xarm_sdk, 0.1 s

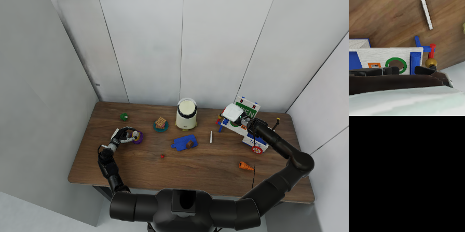R 540 -256 173, 22 -13 -97, 50 87 0, 26, tips -42 131 169, -41 183 164, -32 123 100, -54 126 97, -74 129 93. L 460 302 77, 25 -96 -7, 96 26 -13, 41, tips 11 122 181, 13 186 175, 16 127 110, 35 129 106, 53 131 102. Camera -137 25 1165, 57 4 -82, 6 -100 0
right.set_servo_cartesian([539.6, -256.2, 173.5, 179.9, 14.9, 150.2])
right.set_gripper_position(236)
right.move_thumb(-42.1, 131.4, 169.5)
right.move_index(-40.9, 182.6, 163.8)
right.move_middle(-32.2, 122.7, 99.5)
right.move_ring(-54.0, 126.1, 97.3)
right.move_little(-73.6, 128.9, 93.4)
left.set_servo_cartesian([459.7, 301.7, 76.8, -119.4, 81.7, 165.5])
left.set_gripper_position(364)
left.move_thumb(11.5, 122.4, 180.5)
left.move_index(13.3, 185.6, 175.1)
left.move_middle(16.4, 127.0, 109.6)
left.move_ring(34.7, 129.2, 105.9)
left.move_little(52.8, 130.6, 102.2)

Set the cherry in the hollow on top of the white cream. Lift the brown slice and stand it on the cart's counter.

right.set_servo_cartesian([539.1, -253.9, 172.6, 179.7, 14.7, 150.1])
right.set_gripper_position(296)
right.move_thumb(-42.0, 132.1, 169.3)
right.move_index(-40.8, 182.1, 163.7)
right.move_middle(-32.2, 122.7, 99.4)
left.set_servo_cartesian([460.7, 302.9, 80.8, -119.5, 82.0, 165.8])
left.set_gripper_position(441)
left.move_thumb(11.5, 122.3, 180.6)
left.move_index(13.3, 184.8, 175.0)
